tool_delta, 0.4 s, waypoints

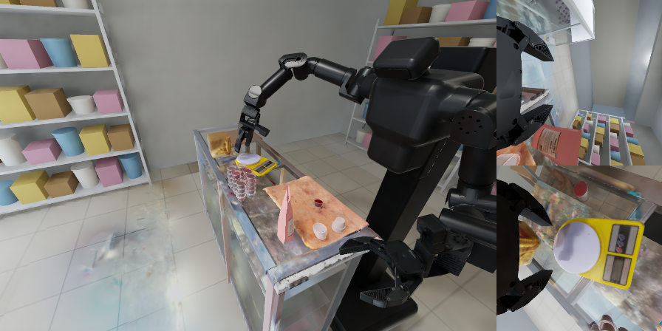R -42 550 1090, -24 97 9, -50 -4 -86, 103. L 229 474 284, -96 27 -3, -3 -1 100, 103. Camera 618, 0 51 86, 100 0 0

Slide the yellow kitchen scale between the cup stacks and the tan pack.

R491506508498499487499
